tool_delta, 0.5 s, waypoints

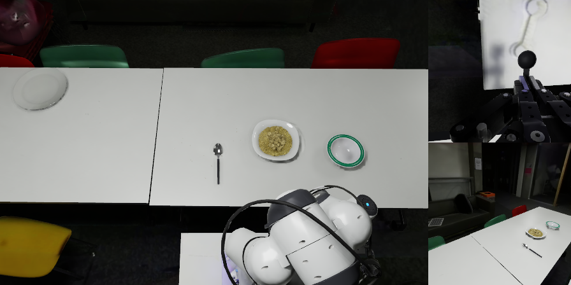R 397 1280 253, -14 99 -7, -99 -14 -1, 6. Camera 1363, -1 89 46, 100 1 0

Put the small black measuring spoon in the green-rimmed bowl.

R346431443500501501494
